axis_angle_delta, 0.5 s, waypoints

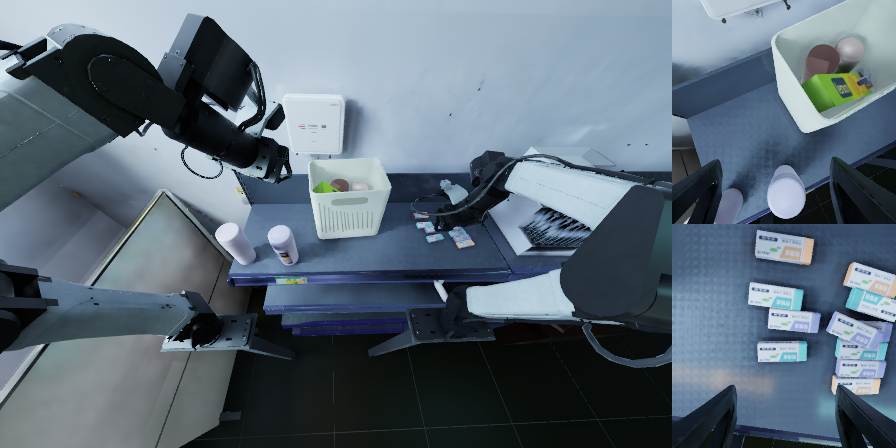R 258 -364 90, 21 0 -98, 21 -98 5, 68. L 255 122 307, 56 -25 -79, -41 -91 0, 71. Camera -83 3 553, 61 -3 -79, -3 -100 2

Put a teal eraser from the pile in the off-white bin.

right position: -0.7 0.5 -1.0; rotation: 0.90 0.35 0.24 2.8; gripper: 6.8
left position: 0.0 -0.1 -0.1; rotation: -0.16 -0.62 0.76 0.2; gripper: 7.1
